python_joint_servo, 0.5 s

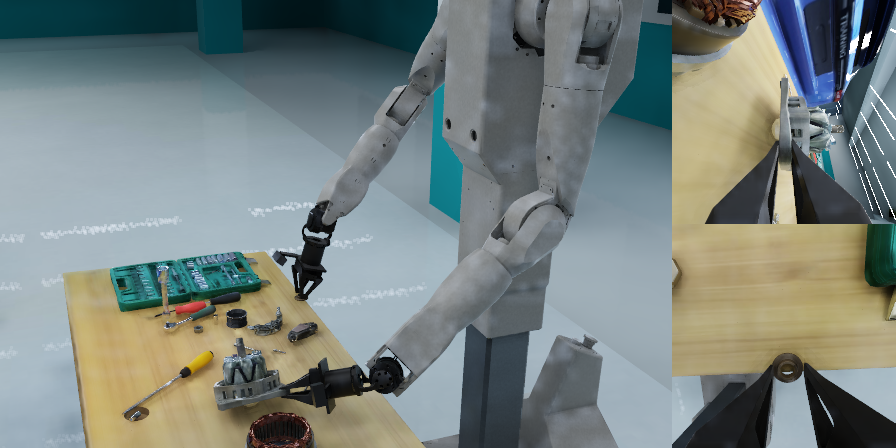R joints -3 -46 46 80 -72 -31 -25, 414 -343 18, 29 0 -96, 0 -100 0, 35. L joints 6 3 3 -46 56 13 34, 608 188 59, 88 -41 -23, 6 -40 92, 14. Torso joints -67. Base. Camera 965 1520 926, -31 -89 -34, -94 33 0
right.servo_j([-0.048, -0.811, 0.797, 1.400, -1.260, -0.535, -0.431])
right.gripper.move(0.035)
left.servo_j([0.101, 0.057, 0.049, -0.806, 0.979, 0.234, 0.601])
left.gripper.move(0.014)
torso.move(-0.067)
base.move(0.000, 0.000, 0.000)

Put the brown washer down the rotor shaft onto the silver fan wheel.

right.servo_j([-0.048, -0.807, 0.796, 1.401, -1.260, -0.534, -0.439])
right.gripper.move(0.000)
left.gripper.move(0.000)
base.move(0.000, 0.000, 0.001)
